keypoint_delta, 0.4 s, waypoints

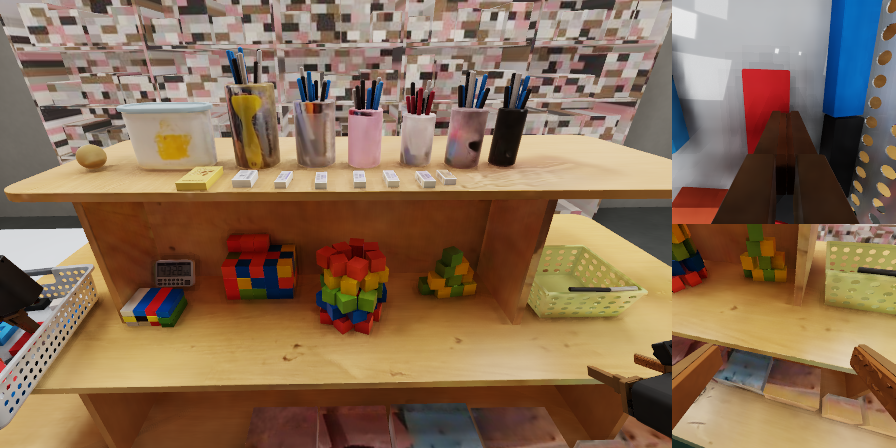R 381 371 295, -21 47 86, 97 0 24, 72. L -591 448 458, 24 95 22, 94 -28 18, 0. Base. Camera 482, 0 45 89, 100 1 0

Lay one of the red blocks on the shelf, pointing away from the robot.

R500500500500500500500500500 L507483482501499523431505509 B500500500
